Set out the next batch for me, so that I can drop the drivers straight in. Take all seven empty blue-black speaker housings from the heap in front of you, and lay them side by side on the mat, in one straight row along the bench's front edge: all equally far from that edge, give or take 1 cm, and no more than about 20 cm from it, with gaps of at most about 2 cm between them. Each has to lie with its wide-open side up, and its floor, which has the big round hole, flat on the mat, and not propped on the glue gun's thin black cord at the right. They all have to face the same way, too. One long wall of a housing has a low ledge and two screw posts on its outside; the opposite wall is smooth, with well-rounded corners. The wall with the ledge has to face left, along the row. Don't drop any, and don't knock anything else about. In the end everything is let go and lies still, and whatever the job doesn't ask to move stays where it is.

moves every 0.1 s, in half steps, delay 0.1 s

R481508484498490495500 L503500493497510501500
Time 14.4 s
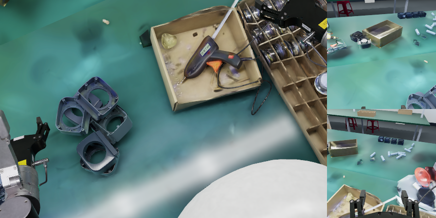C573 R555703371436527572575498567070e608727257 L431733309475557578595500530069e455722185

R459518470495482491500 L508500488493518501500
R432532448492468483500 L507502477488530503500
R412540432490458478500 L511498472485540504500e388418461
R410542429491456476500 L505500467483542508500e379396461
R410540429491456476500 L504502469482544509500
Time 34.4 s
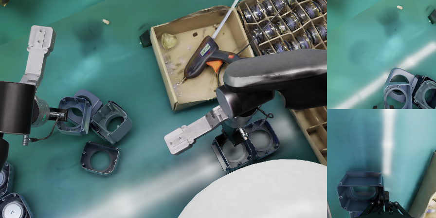C573 R538756312500600499456501590002e613667318 L445748320503597526600500490024e417676230

R499526497 L497520507
R499520497 L502514505
R499516497 L505512504
R498512499 L504512502e500476513
R498512499 L504512502e500470513
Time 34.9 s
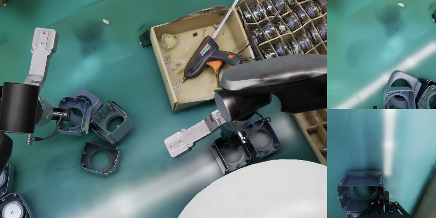C573 R538761312501600499456502590002e612670318 L445753321503597526600500490024e417673233

R498512499e494492504 L496504505
R499510497e494490504 L502506505
L503504504
L504502502e501488507
Le500488504
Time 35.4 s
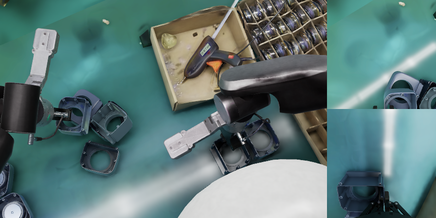C573 R538763312501600499456502590002e611669319 L445754322502597526600500490024e417670234

hold
hold
hold
R500500500499502502519 L502500501500500500476
R500500500499502502519 L502500501500500500476
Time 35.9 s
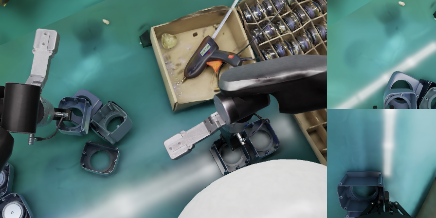C573 R538763312500600499455501589004e611669319 L445755322503597526600500490018e417668235

R502500501500500500515 L500500500500500500488
hold
hold
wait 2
R500488500
R500474500
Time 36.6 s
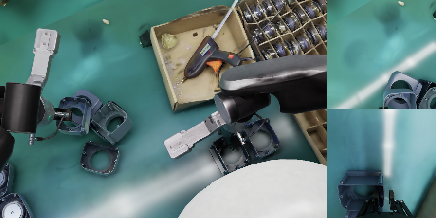C573 R538763311500600498455501589021e611669319 L445755322503597526600500490002e417668235

R500456504 L496480500
R500442504 L490462502e494462499
R490434511497500507500 L484432497502510501499e489442490
R481430518494498513500 L478410490501520503499
R468434531490494522500 L489438471502540501499
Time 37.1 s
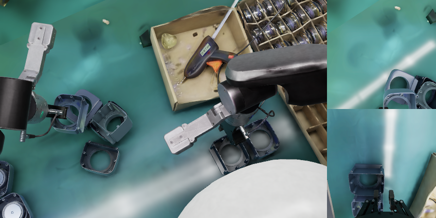C573 R537750311497600495454503589021e614663318 L443745321504597525599500485002e416661233

R455438539486490531500 L508474455503558499499
R453444544482492534500 L518502438498566499499e490448469
R451446543480490533500 L519508436497570501499e495440478
R458452542484492530500 L515510434496568503499
R463458536485494526500 L515512441499564502499
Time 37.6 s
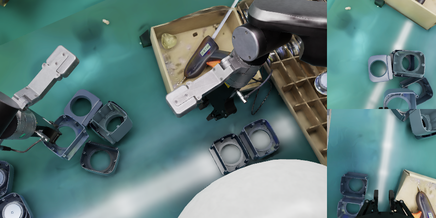C573 R524735320471593478444502583021e619659316 L446741309517597520576500436002e413650226

R473472525487496518500 L516512443500564500499
R478480518491496514500 L518512442497564501499
R488490507495498506500 L518512442499564502499
R496498503 L520512443500564500499e497500488
Re497486501 L521512441498562499499e494508489
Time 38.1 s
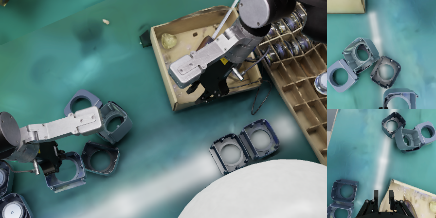C573 R519729325460587470440501580021e618660316 L451744296524597508531501405002e413644223

Re499486502 L523514442498562499499
R500498504 L522514444498564499499
L520514443498564499499
L522512444500564500499
L523512442500564500499
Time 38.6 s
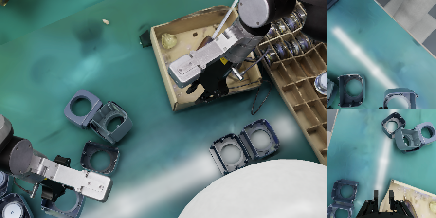C573 R519729324460587470441501580021e618659316 L456748279524597491465500406002e413645222

L523512442498566499499e498510504
L520512443497566501499e499514506
L521512450500558500499
Re500486500 L521510455500552500499
Re498486499 L517508464498538499499
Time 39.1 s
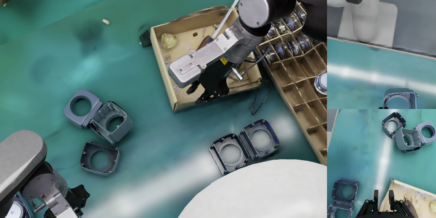C573 R519729324461587470441501580021e618658316 L460751267515597480422499437002e413646223

L515506474498528499499
L509504486499514497499
L505502494
hold
hold
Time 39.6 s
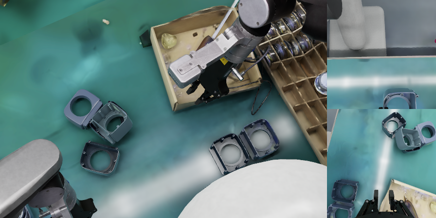C573 R519729324461587470441501580021e618657316 L462752261511597477411500455002e413646225

hold
hold
hold
L502512501
L501522503
L500528500
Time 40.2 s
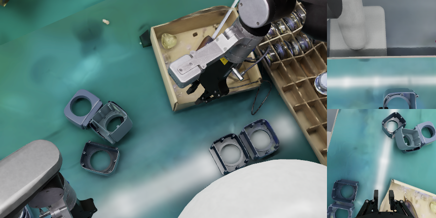C573 R519729324460587469441501580021e618657316 L462753261512597477411500455002e413647225

L500532500
L500530500
L503528499
L502524501e498524504
L501518498e498524499
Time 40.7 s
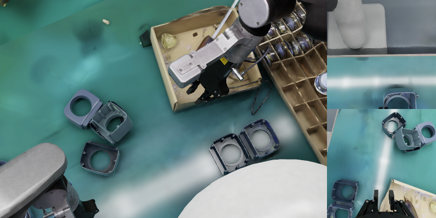C573 R519729324460587469441501580021e618657316 L462761262512597477411500455002e414651228

L500512500
L500508500
hold
hold
L503500504
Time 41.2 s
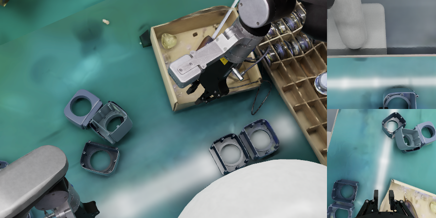C573 R519729324460587469441501580021e618657316 L462763261512596476411500455002e413654228

L503500504
L501498503
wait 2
L499500502502500501524
L500500500500500500524
L501498498500500500518
hold
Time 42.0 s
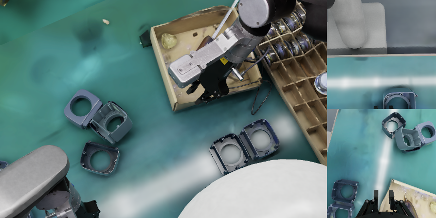C573 R519729324460587469441501580021e618657316 L462763262512597477411500455023e413654228

hold
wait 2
L497484505
L496466509
L497440525502506501500
L499422535504512500500
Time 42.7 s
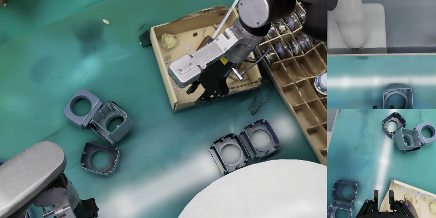C573 R519729324460587469441501580021e618657316 L462760262511597477411500455024e413652227

L519448564514534502500
L537482581521550503500
L552500582520556500500
L551506579520556500500e537504568
L547508569517550501500e533508557
